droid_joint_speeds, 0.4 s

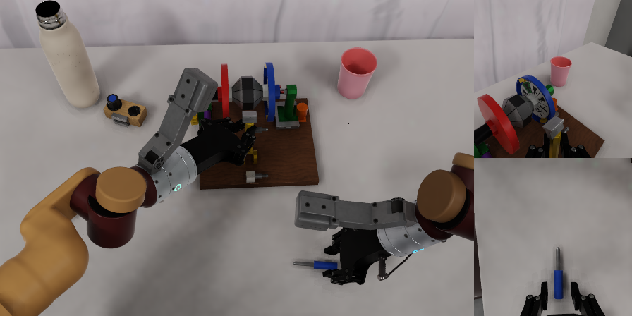R joints 82 47 -105 -93 44 32 36, 423 -118 23, 8 40 -91, 98 -18 0, 29. L joints -56 35 73 -76 -65 10 -8, 616 -1 115, 63 -68 -37, -72 -69 4, 13. Camera 172 42 774, 51 -3 -86, -6 -100 0

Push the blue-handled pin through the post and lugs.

[-0.03, -0.05, -0.01, 0.04, 0.00, 0.00, -0.03, 1.00, 0.00, 0.00, 0.00, 0.00, 0.00, 0.00, 0.00, 1.00]
